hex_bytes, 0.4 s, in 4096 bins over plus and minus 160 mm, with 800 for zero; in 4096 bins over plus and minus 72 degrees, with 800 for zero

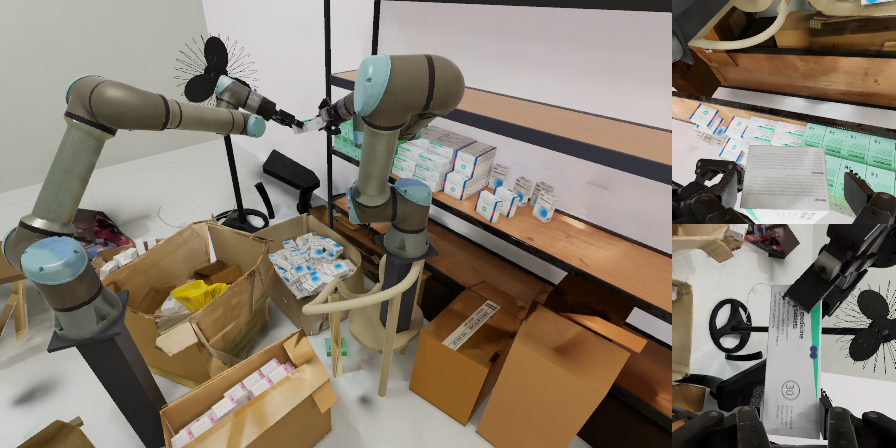R -60 443 1328, -56 50 66, -32 -87 38, 44. L -141 456 1316, 84 52 13, -36 37 86, 86. Camera 1399, 0 57 82, 100 0 0

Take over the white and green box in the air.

7FB8007FF800800800F328008037FD800800800D87
